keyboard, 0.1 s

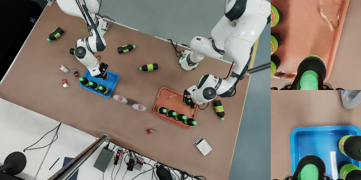R -266 978 310, 12 99 -6, -42 0 -91, 31. L 468 977 76, 16 99 -4, 21 0 98, 31. Camera 1193, 1 99 17, 100 -1 0

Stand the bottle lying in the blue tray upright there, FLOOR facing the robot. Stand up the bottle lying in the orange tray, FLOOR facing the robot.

R> x30 L> x31
